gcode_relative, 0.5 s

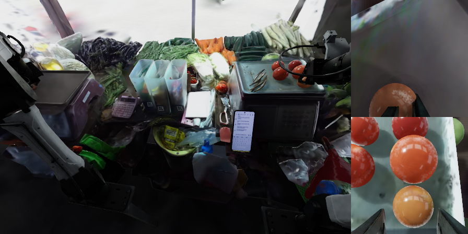R 398 -347 313, 61 2 -79, 4 -100 0, 49. L 336 722 284, 27 53 -80, 89 -46 0, 12. Camera -77 3 651, 62 16 -77, 16 -98 -7

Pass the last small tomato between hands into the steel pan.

T1 G91 G1 X-23.0 Y76.1 Z34.6 A-3.1 B-10.0 C20.6 S49.9
T2 G91 G1 X-9.2 Y-28.6 Z60.8 A-1.0 B-1.1 C-1.8 S9.8
